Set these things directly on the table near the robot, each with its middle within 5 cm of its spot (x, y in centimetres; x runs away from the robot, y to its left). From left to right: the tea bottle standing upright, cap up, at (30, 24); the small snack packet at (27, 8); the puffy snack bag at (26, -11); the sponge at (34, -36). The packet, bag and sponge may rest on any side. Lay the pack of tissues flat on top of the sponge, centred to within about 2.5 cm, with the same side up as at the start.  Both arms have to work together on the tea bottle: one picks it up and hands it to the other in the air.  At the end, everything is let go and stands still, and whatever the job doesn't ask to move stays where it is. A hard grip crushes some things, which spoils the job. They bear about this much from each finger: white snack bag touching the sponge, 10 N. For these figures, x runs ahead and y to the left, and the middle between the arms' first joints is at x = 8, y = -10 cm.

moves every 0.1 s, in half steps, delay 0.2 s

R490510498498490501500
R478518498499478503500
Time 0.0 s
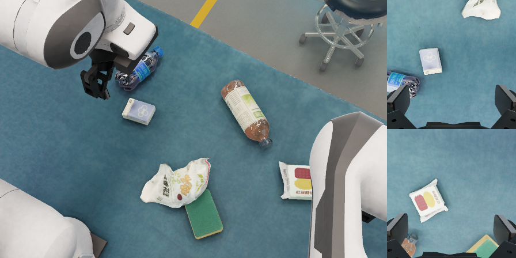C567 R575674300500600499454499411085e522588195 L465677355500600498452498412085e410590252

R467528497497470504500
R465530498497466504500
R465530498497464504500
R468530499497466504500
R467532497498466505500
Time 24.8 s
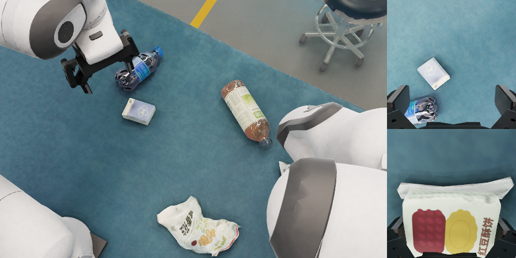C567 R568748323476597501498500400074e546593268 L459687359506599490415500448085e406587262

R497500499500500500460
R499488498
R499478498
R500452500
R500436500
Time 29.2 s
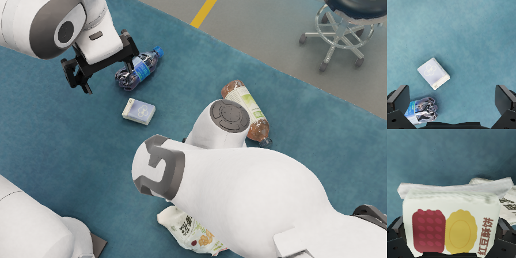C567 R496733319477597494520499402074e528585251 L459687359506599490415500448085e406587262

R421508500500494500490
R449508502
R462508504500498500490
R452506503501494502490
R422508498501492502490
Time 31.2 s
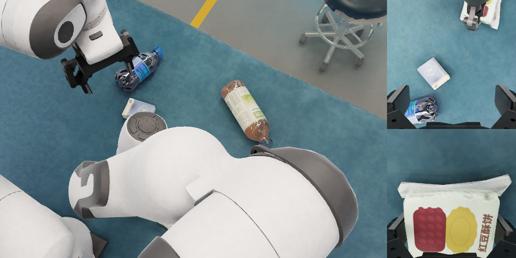C567 R463746318478597492531500405085e515595266 L459687359506599490415500448085e406587262

hold
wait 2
R500486500 L486498507500494500500
R500472500 L474494516500490500500
R499448507500506500500 L451490528500484500500
R501436515500514500500 L441486533499480503500
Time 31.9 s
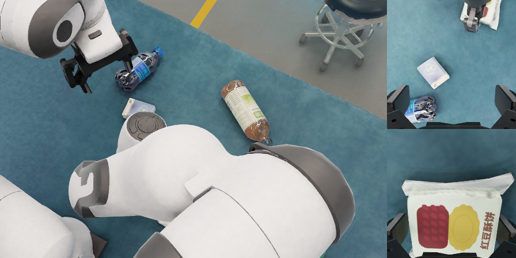C567 R463744319477597493531500405085e515594265 L457686361507599490417501444085e406587262

R503438519500514500500 L441488533499480503500
R504462534497516499500 L445488533499480503500
R506480555497522499500 L444488531500478500500
R504488572500522500500 L437486535500478500500
R502490546500514500500 L456490523500486500500
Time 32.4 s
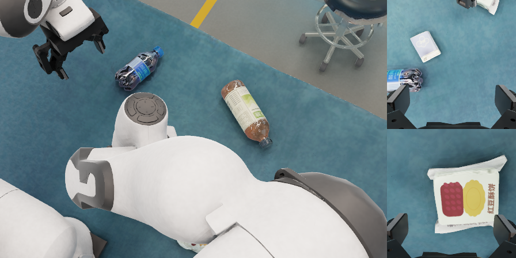C567 R463732325476597496517500401085e518590258 L444684369508599491428500431085e408586263

R500494543499514498500 L462492522499488503500
R502500555499520498500 L458490524499484503500
R504502577500522500500 L442486532500480500500
R502504551498514501500 L461490520500486500500
R500500547498514501500 L480496510498492501500
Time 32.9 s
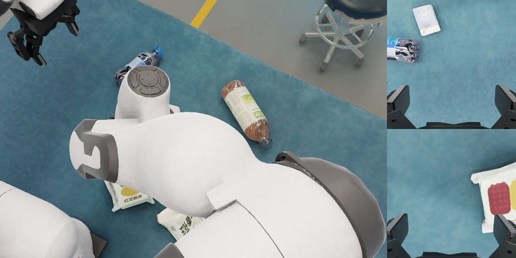C567 R464730341476597501499500400085e518592264 L431681376510599493440500420085e410585266

R500496556500518500500 L488498506498494501500
R504498577499522498500 L481494512500494500500
R504502550499514498500 L486494507
R500502538500510500500 L496498500
R501500536500514500500
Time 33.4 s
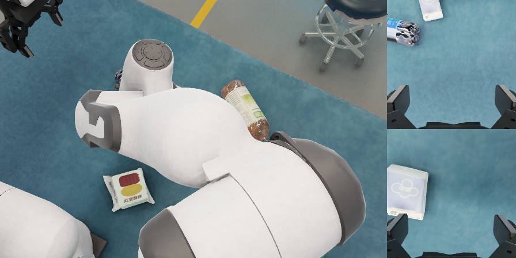C567 R465730356477597504482500402085e516597270 L425679380510599494446500416085e411585268

R501500545500514500500
R502502538497510499500
R500500525498508501500
R501500520
R499500516500504500500
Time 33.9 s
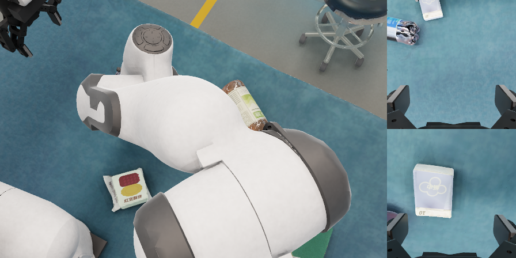C567 R465730365477597507472500404085e514601275 L424679380510599493447500416085e411585268

R499502516500504500500
R499500516499504498500
R501502515499504498500
R501500515500504500500
R501500511
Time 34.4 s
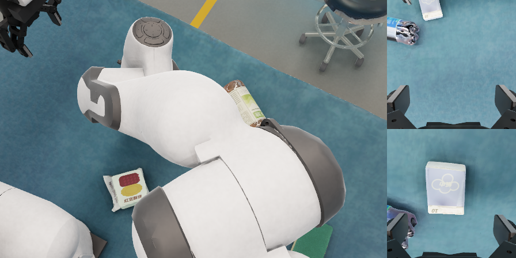C567 R465730370478597508468500405085e514602276 L424679380510599493447500416085e411585268

R502500504
hold
hold
hold
R502514499500500500489
R501526497500500500489
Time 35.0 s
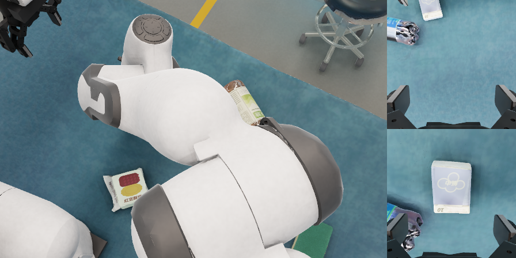C567 R465730371478597508466500406085e513603277 L424679380510599493446500416085e411585268

R502552499500500500492
R502566499
R501548502
R500532504
R496524502
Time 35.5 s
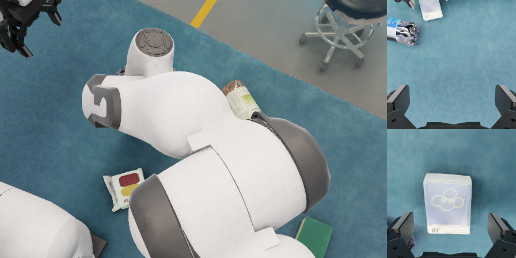C567 R466741370478597508466500406074e512607281 L424679380510599493446500416085e411585268

R498530501
R499530503
R497510504501498502460
R499498503501498502460
R501498502500500500460
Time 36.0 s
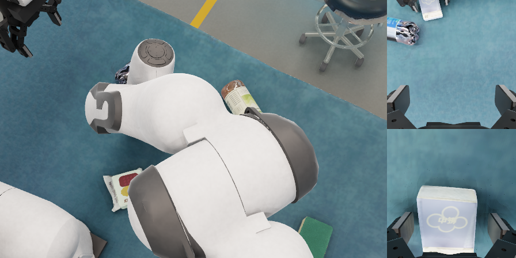C567 R466748370478597508467500406071e511612285 L424679380510599493446500416085e411585268

R500498500500500500460
R499502498500500500460
R499504498500500500460
R499492498500500500460
R499482498500500500460
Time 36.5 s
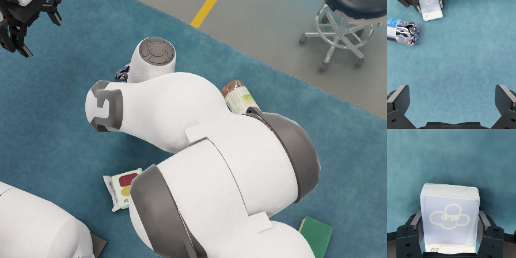C567 R466747371478597508467500406048e511611284 L424679380510599493446500416085e411585268

R499454498
R503432501
R504438500
R504462500
R503488501
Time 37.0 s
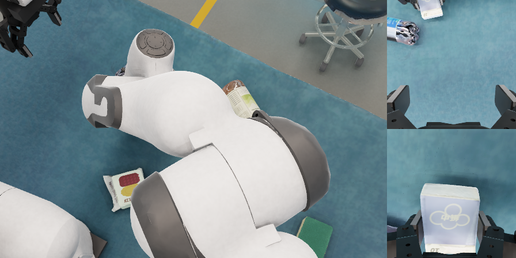C567 R465738371477597508467500406048e512607281 L424679380510599493446500416085e411585268

R504494503
R504494503
R501494502
R501494502
R501494502
R504496503
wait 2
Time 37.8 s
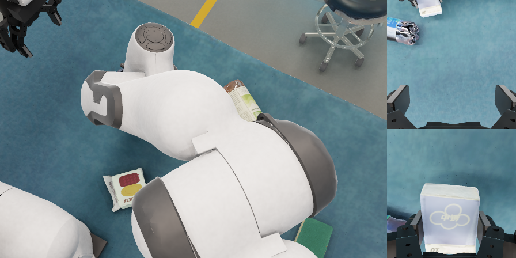C567 R466735371477597508467500406048e513605279 L424679380510599493446500416085e411585268

hold
R500484500500496500490
R500468500500492500490
R522462482498484501490
R547470464498478501490
R549484463500484500490
R541490463501484502490
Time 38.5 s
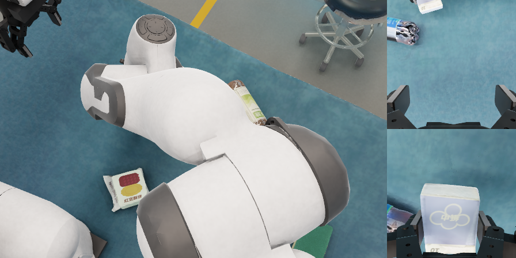C567 R468729369477597506476500403048e516601276 L424679380510599493446500416085e411585268

R540496459501480502490
R556500453498480501490
R538498473501488502490
R528498472501488502490
R537502463501482502490
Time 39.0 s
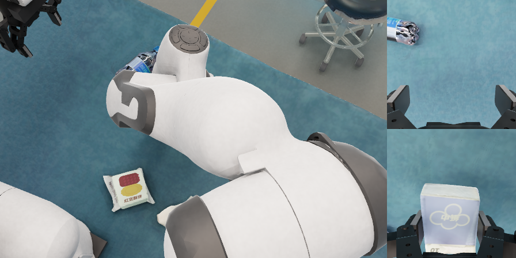C567 R482727358477597501492500400048e523595270 L424679380510599493446500416085e411585268

R560500451500480500490
R538496473501488502490
R526498473501488502490
R536502465501482502490
R561500452498480501490
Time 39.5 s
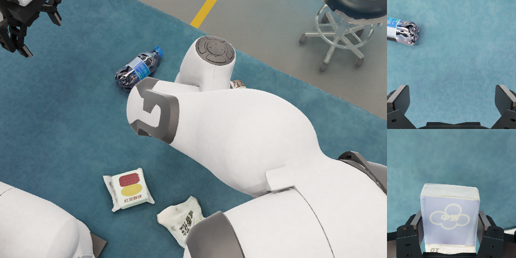C567 R492727350477597499506500400048e527591264 L424679380510599493446500416085e411585268

R539494471501488502490
R529498474501488502490
R538502464501482502490
R560502451500480500490
R537496472500488500490
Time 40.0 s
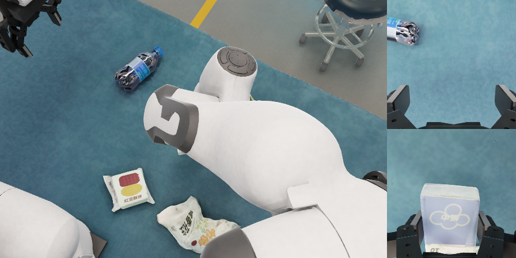C567 R502727341477597495521500402048e531588259 L424679380510599493446500416085e411585268

R529498474500488500490
R539502466500482500490
R563500452500480500490
R541496470501488502490
R530498475501488502490
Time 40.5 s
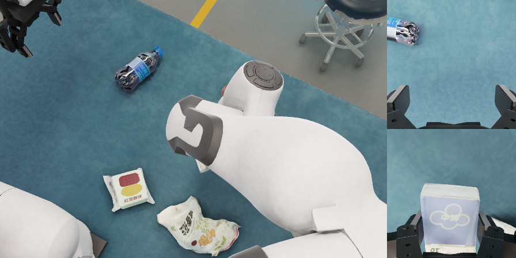C567 R514728331478597491536499407048e534585253 L424679380510599493446500416085e411585268

R539502466500482500490
R561500452500480500490
R539496471500488500490
R532498474501486502490
R541502465500480500490
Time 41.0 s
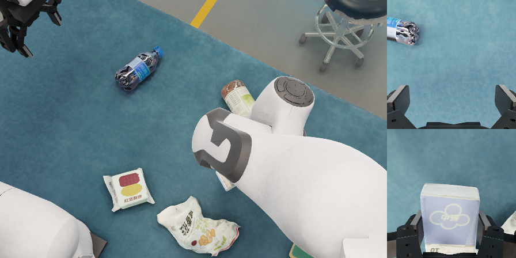C567 R526727322479597488549500413048e536583246 L424679380510599493446500416085e411585268

R561500452500480500490
R539496471500488500490
R532498474500488500490
R541502465500482500490
R561500452500480500490
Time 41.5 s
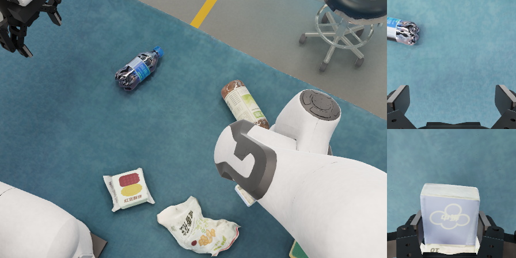C567 R536727314481597485561500421048e538582241 L424679380510599493446500416085e411585268

R539496471503488501490
R532498474500488500490
R541502465500480500490
R561502452500480500490
R539498471503488501490
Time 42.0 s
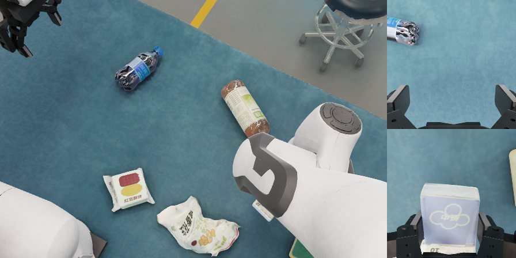C567 R547727305484597482572500431048e540581236 L424679380510599493446500416085e411585268

R534498473500486500490
R541500467500482500490
R561500452500480500490
R538498469501488502490
R529510474500488500490
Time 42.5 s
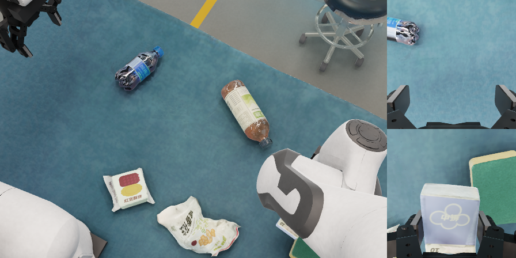C567 R559728295486597480582500443048e541581231 L424679380510599493446500416085e411585268

R534518473500482500490
R546522467502484499490
R535516477502488499490
R515518490
R505524497
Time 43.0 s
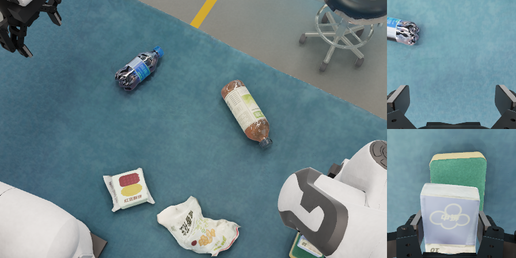C567 R569730287489597479589500454048e543581230 L424679380510599493446500416085e411585268

R506526499
R504520500
R503514501
R501514502501500502526
R501516502501500502526
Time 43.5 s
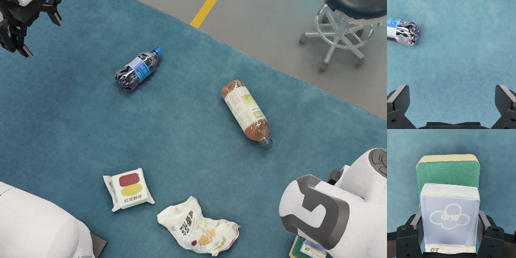C567 R571735286490597478590500456048e545582235 L424679380510599493446500416085e411585268

R501518502500500500526
R501512502502500499519
R499506503502500499511
hold
hold
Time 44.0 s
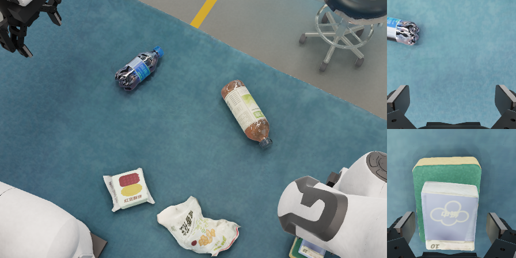C567 R571739286490597478590500456073e546582239 L424679380510599493446500416085e411585268

hold
R501484502
R501468502
R494436510501490502511
R492416520503482501511
R482438543504480500509
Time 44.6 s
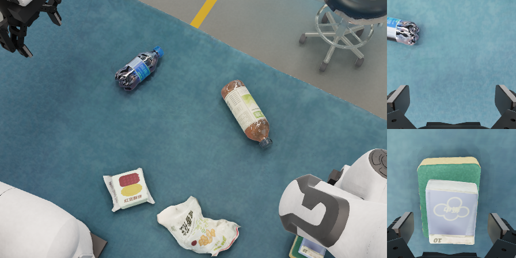C567 R571734287490597479590500457075e545582235 L424679380510599493446500416085e411585268

R475470556504480500500
R472496564503480501500
R485496544503488501500
R486494543504488500500
R480502549504482500500
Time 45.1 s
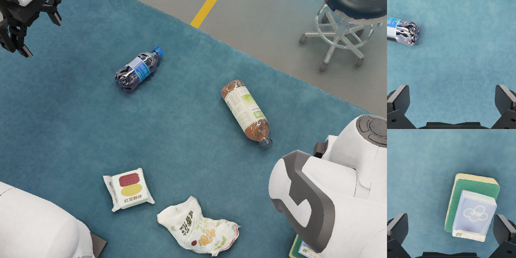C567 R565723299493598482597502474085e541581228 L424679380510599493446500416085e411585268

R469504570504480500500
R482504548501488502500
R487502545503488501500
R482500552505482502500
R469502570507480501500
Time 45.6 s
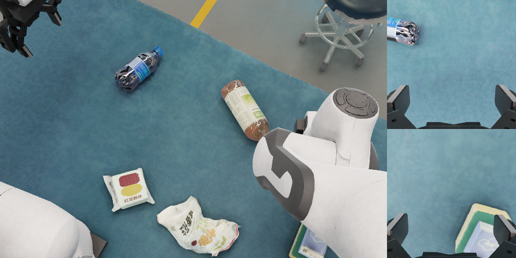C567 R560723311496599484599503488085e541582237 L424679380510599493446500416085e411585268

R479506547503488501500
R486504543503488501500
R482500552504484500500
R470502572504480500500
R479506547503488501500
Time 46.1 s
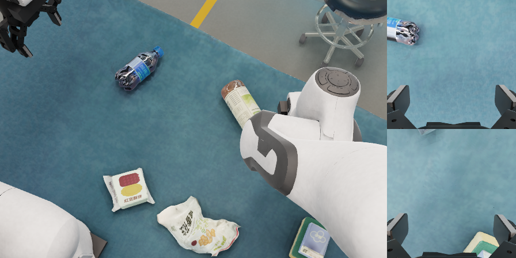C567 R555723325497599488600503503085e541583244 L424679380510599493446500416085e411585268

R487504545503488501500
R483500554504482500500
R472502571504480500500
R479506547503488501500
R488504542503488501500
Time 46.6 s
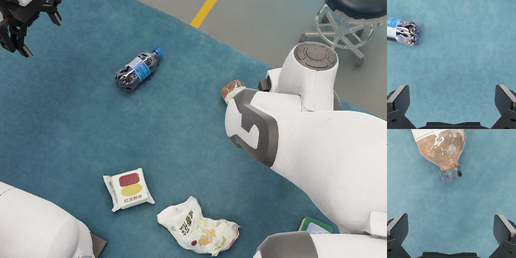C567 R548723340499600492598503519085e539585253 L424679380510599493446500416085e411585268

R482498552504482500500
R470502572504480500500
R482506548502486499500
R490504537503490501500
R491500534503488501500
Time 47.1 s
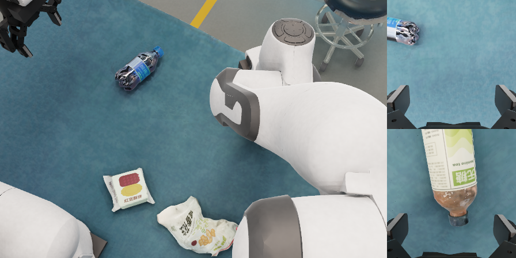C567 R542723354500600496594502533085e538589262 L424679380510599493446500416085e411585268

R484502542503488501500
R486506534502490499500
R492502524502492499500
R495500516
R497502515500496500500
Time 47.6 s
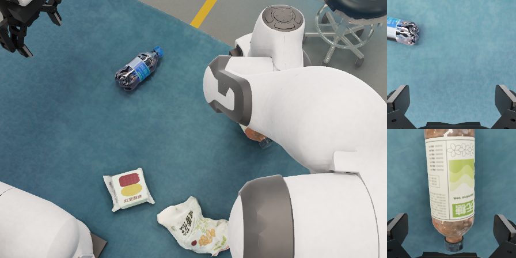C567 R539724363500600498591501542085e538592268 L424679380510599493446500416085e411585268

R497504515500496500500
R495502516500496500500
R494500514500496500500
R496502513500494500500
R498502510
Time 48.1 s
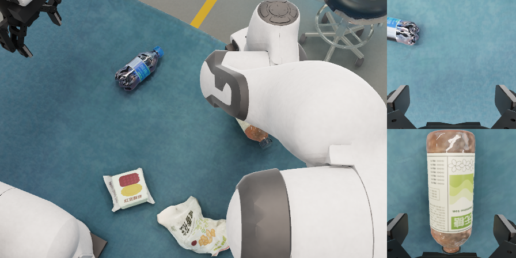C567 R537723367500600499589500545085e537593270 L424679380510599493446500416085e411585268

R500502504
hold
hold
hold
hold
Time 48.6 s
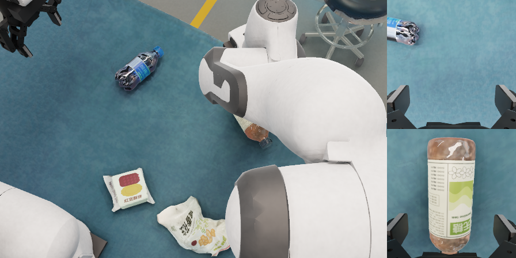C567 R537724368500600500588500547085e537594271 L424679380510599493446500416085e411585268

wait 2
R501516497
R500530496
R502556495
R500568496
R500560496503502501500
R500550500
R500542500
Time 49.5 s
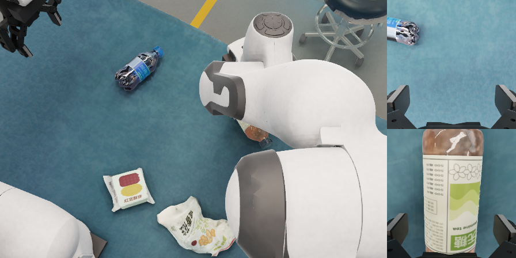C567 R537735367500600499588501547085e538598277 L424679380510599493446500416085e411585268

R500538500
R499530503
R499510503500500500460
R501500502500500500460
R500498500500500500460
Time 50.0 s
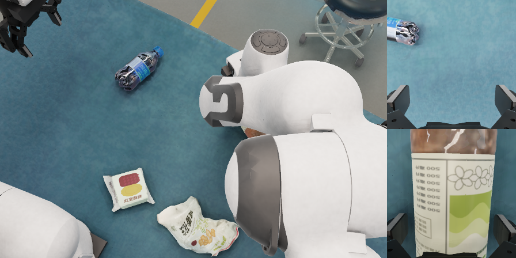C567 R537745366499600500589501546083e538603282 L424679380510599493446500416085e411585268

R502498499500500500460
R500498500500500500460
R500500500500500500460
R500492500500500500460
R500482500500500500460
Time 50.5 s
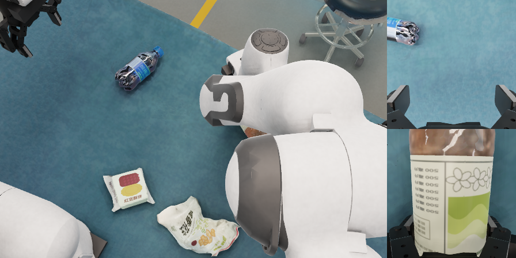C567 R537745367499600500589501546056e538602282 L424679380510599493446500416085e411585268

R500456500500500500460
R500434500
R502424499
R501432497
R500454500
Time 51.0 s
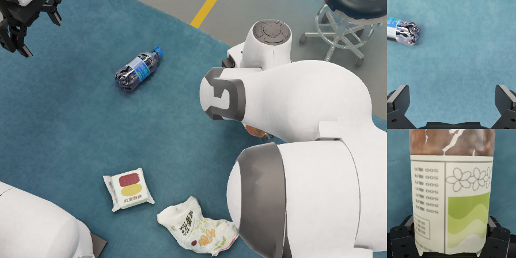C567 R537736367499600499589501547055e538599278 L424679380510599493446500416085e411585268

R500468500
R500484500
R501492502
R501494502
R499494503
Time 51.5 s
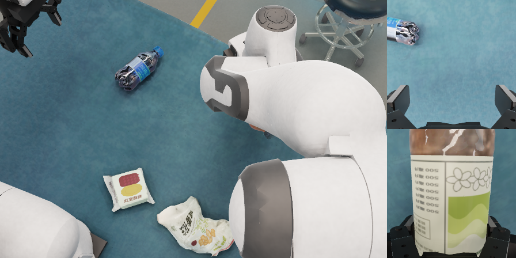C567 R537728366499600499589501547055e538595273 L424679380510599493446500416085e411585268

R499494503
R499494503
R501494502
R500496500
hold
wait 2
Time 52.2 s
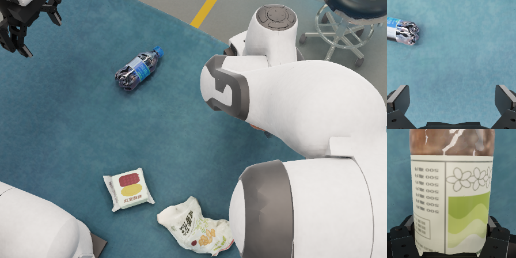C567 R537728367499600499589501546055e538595273 L424679380510599493446500416085e411585268

hold
R487496496492508502490
R471494492483514507490
R454490495476518510490
R452492498474522511490
R454494495472522510490
R453492493470522511490
R452490494471522513490
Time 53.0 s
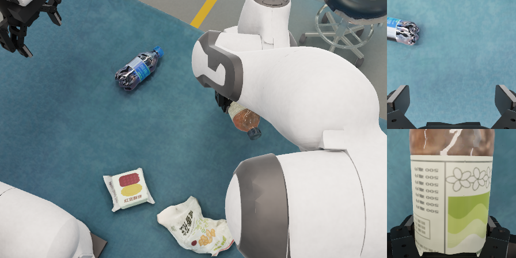C567 R528726364491598482594514530055e538598276 L424679380510599493446500416085e411585268

R453490495472522512490
R453492495472522512490 L510500493500490504500
R452492494472522512490 L519498485499480507500
R452492494471524513490 L533496476500472509500
R453490493470524511490 L535496473500468509500
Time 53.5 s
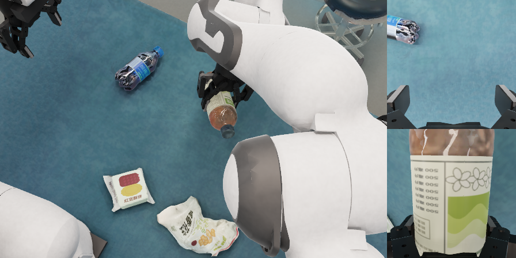C567 R515723361475589461596529504055e538604283 L426679379509599494451499413085e412585267

R453490493471522513490 L536498470500466509500
R452490494472522512490 L537498472498466510500
R452490494472522512490 L535498473498466510500
R452490494472522510490 L537496472498466510500
R452490494471524513490 L536496470501468511500
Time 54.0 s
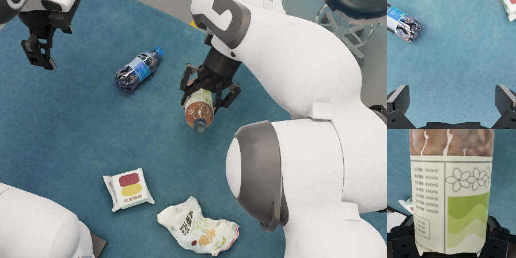C567 R502720359456573447590537475055e539612290 L435679372502600495480495402085e414586260

R452490491471522513490 L536496470500468509500
R453490493472522512490 L537496472500466509500
R452490494472522510490 L537496472498466510500
R449488493471524513490 L537496472498466510500
R452490491471524513490 L537496472500466509500
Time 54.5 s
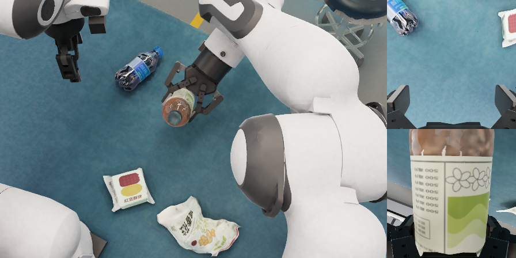C567 R490717357437553442578535448055e541618294 L444678365494600494512495401085e417588255

R453492493472524512490 L536496474500466509500
R452490491472522512490 L539496471498466510500
R449488493471524513490 L539496471498466510500
R452490494471524513490 L538494473498468510500
R453492493472524512490 L534496478499472507500
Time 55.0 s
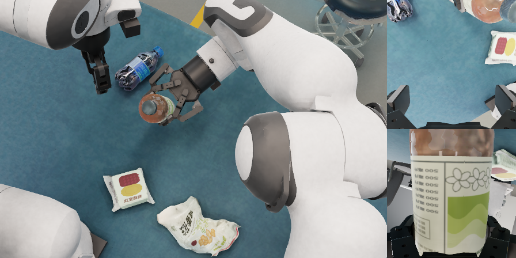C567 R477714355421530447561526425055e543621296 L454677357487599491544497410085e421588253

R453492493472522510490 L527496482498478505500
R470494495483514507490 L515498490499488503500
R478496496488512506490 L505500497
R479494499485514506490
R474494493483514507490
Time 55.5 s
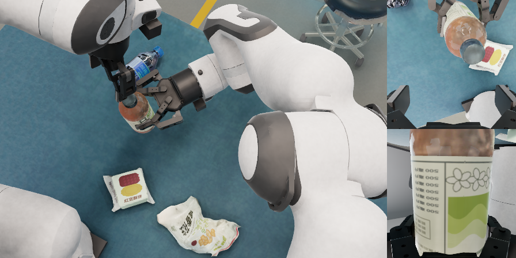C567 R466712353411513457544513411055e544621297 L460676352484598488560500420085e423588252

R477498494487510505490
R481494499491508505490
R487496500491508505490
R487498498490508503490
R487498496490508503490
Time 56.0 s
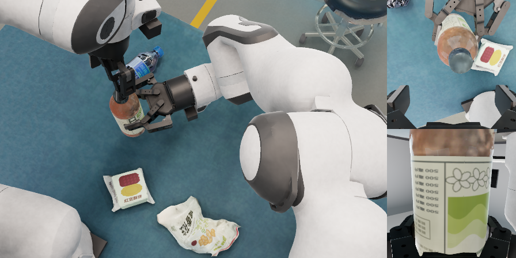C567 R461711352407504465535505407055e544621296 L460676352484598488560500420085e423588252

R487498496490506503490
R492496497495504503490
hold
hold
hold
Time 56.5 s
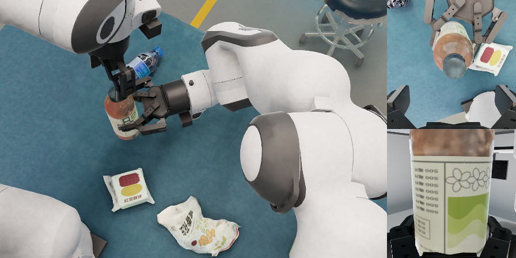C567 R458710352405500469531500405055e544620296 L460676353484598488560500420085e423588253

hold
hold
hold
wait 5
L503510501500500500470
L504520500500500500470
